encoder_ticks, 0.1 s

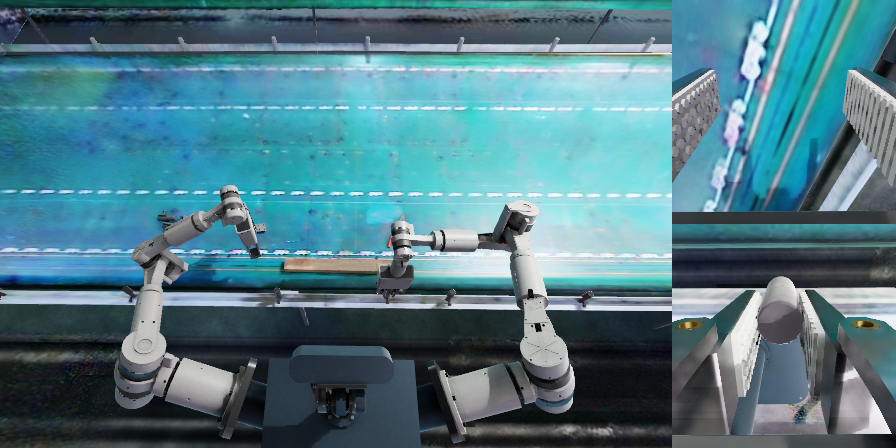R joints -25 74 28 -106 68 96 93, 312 -149 45, 3 0 -100, 0 -100 0, 19. L joints 25 70 -51 -95 -70 112 -1, 443 292 104, 1 0 -100, -94 -34 -1, 62. Camera -82 0 1233, 48 2 -88, 2 -100 -1
1760,2887,2364,840,2819,3139,3104,19,2337,2844,1468,963,1248,3325,2031,62

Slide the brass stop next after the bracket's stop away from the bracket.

1755,2869,2360,817,2816,3138,3109,14,2337,2844,1468,963,1248,3325,2031,63
